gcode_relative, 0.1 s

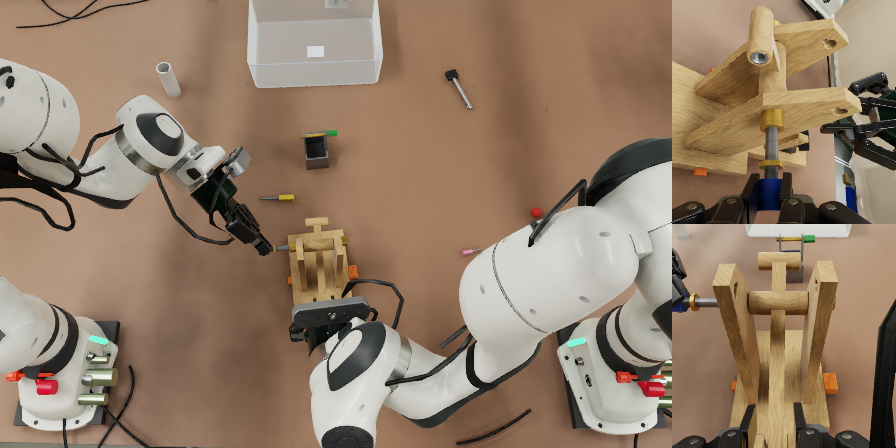R 65 19 142, 75 11 -65, 14 -99 0, 30. L 174 138 161, -58 -62 -53, -64 -6 77, 20. Camera -239 -15 1154, 42 1 -91, 0 -100 -1

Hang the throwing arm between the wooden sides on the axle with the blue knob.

T1 G91 G1 X0.0 Y0.0 Z0.0 A0.0 B0.0 C0.0 S31.2
T2 G91 G1 X1.4 Y-1.8 Z0.0 A-0.2 B0.0 C-0.5 S0.0
